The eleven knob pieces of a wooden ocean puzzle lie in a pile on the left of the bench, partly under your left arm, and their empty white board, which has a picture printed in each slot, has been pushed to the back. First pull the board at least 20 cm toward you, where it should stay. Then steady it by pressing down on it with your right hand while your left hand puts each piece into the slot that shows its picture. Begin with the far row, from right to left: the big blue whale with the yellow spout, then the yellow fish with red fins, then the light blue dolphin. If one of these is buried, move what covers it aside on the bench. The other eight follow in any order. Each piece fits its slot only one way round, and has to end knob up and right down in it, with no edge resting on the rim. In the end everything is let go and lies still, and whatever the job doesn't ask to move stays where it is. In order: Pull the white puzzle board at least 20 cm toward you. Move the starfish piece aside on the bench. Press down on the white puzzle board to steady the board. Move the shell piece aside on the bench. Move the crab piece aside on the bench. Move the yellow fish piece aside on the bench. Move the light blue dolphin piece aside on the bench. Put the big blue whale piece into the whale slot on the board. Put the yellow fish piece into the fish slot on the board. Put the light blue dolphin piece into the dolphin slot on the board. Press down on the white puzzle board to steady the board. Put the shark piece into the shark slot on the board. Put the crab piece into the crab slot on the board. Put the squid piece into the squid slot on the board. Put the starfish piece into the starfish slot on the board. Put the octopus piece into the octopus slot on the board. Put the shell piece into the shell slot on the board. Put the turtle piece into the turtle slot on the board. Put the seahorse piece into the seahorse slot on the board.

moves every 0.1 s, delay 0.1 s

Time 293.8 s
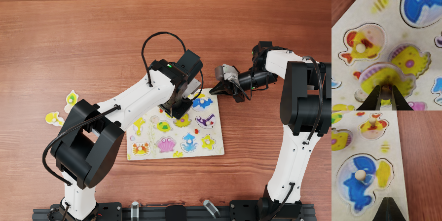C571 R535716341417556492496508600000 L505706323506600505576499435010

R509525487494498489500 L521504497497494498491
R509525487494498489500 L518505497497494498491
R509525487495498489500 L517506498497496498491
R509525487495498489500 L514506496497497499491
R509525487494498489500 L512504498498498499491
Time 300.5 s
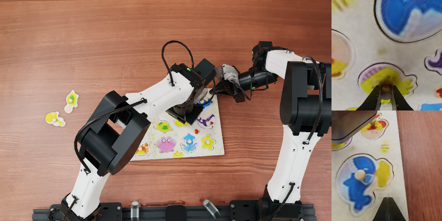C571 R535716341417556492496508600000 L511716320501600495581496442010

R509525487494498489500 L497502498500503501491
R509525487494498489500 L496502497
R509525487495498489500 L496502497
R509525487495498489500 L496502497
R509525487494498489500 L496502497
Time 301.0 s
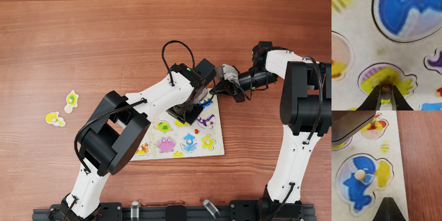C571 R535716341417556492496508600000 L511716320501600495580496440010

R509525487494498489500 L496502497
R509525487495498489500 L496502497
R509525487495498489500 L496502497
R509525487494498489500 L499496500500500500527
R509525487494498489500 L502490502502500498527
R509525487495498489500 L507470507507500494519
R509525487495498489500 L511449512511500490500
R509525487494498489500 L496447508513503490500
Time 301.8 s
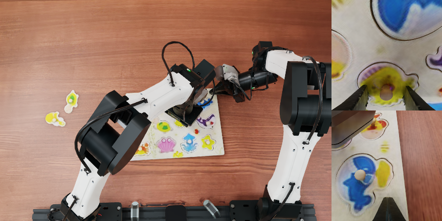C571 R535716341417556492496508600000 L511716319500600494580496440036

R509525487494498489500 L482450505514506490500
R509525487495498489500 L469464499512507494500
R509525487495498489500 L461475500510507496500
R509525487494498489500 L463480500509506498500
R509525487494498489500 L463480501510507498500
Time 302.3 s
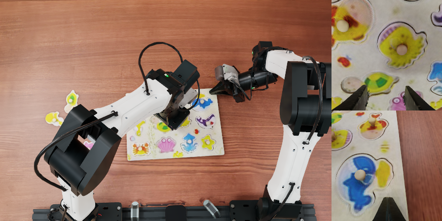C571 R535716341417556492496508600000 L501708316506600501575496434036

R509525487495498489500 L464480502511508498500
R509525487495498489500 L466480502511507499500
R509525487494498489500 L465481502511507499500
R509525487494498489500 L463483501511508500500
R509525487495498489500 L467483503510507500500
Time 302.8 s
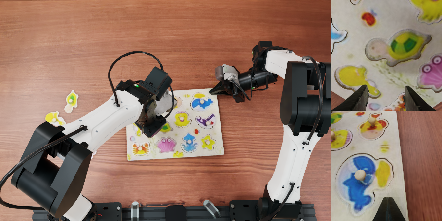C571 R535716341417556492496508600000 L485708311506600506569500427036

R509525487495498489500 L467484503510508501500
R509525487494498489500 L465485502511509501500
R509525487494498489500 L471485503510507500500
R509525487495498489500 L470485503510508501500
R509525487495498489500 L467486503511509502500
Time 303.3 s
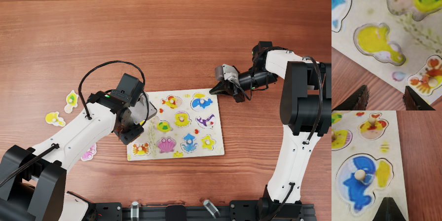C571 R535716341417556492496508600000 L471708308505599509562505422036

R509525487494498489500 L474486503509507502500
R509525487494498489500 L474486504510508502500
R509525487495498489500 L470488502509509503500
R509525487495498489500 L464488499509510504500
R509525487494498489500 L465488500510512504500
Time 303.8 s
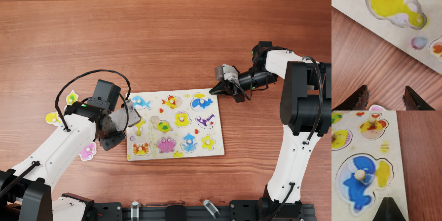C571 R535716341417556492496508600000 L458708305502599513555510417036

R509525487494498489500 L467488501510512504500
R509525487495498489500 L469489501509513505500
R509525487495498489500 L472490501508513505500
R509525487494498489500 L474492501507513505500
R509525487494498489500 L482491504507510504500
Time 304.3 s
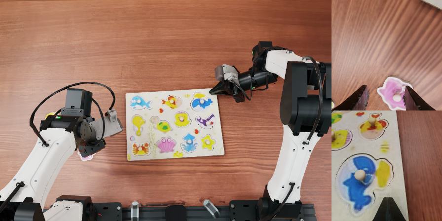C571 R535716341417556492496508600000 L445708301500599516543515411036

R509525487495498489500 L486493504505510503500
R509525487495498489500 L487494503505509503500
R509525487494498489500 L488494503504507503500
R509525487494498489500 L492496502503505501500
R509525487495498489500 L494496504502502501500
